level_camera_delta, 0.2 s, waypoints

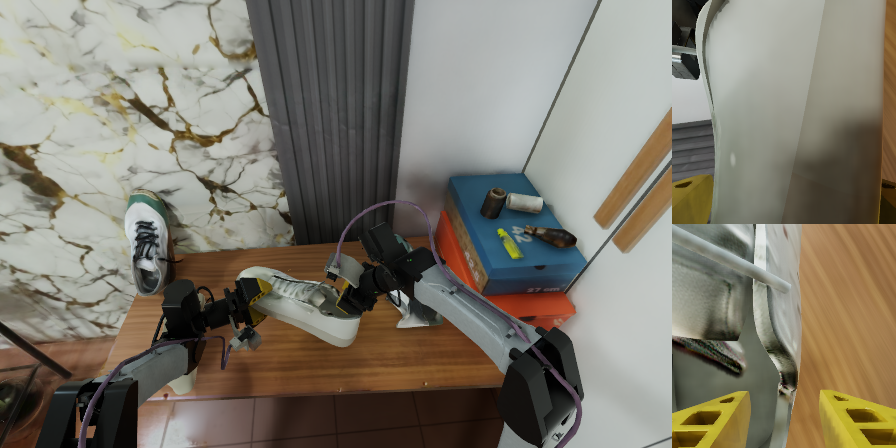R 10 681 429, -58 78 22, 33 -2 94, 35. L -166 675 421, 90 10 43, -11 99 2, 71. Camera 872, -1 72 69, 100 2 0

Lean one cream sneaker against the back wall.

R489520505501501500499 L500500500500500500459
